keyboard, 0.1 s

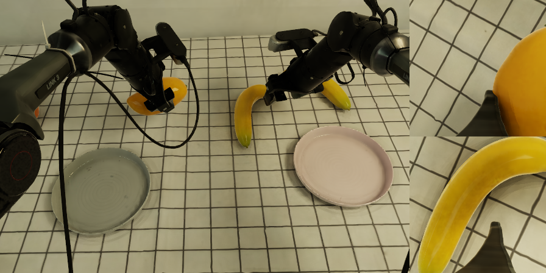R 144 517 514, -33 89 30, 89 19 41, 63. L -107 481 493, 21 92 34, 48 20 -85, 62. Camera 579, -3 78 62, 100 4 0

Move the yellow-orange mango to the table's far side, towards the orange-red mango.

R> a5 s3 e2 l1 L> a12 f3 w7 x40
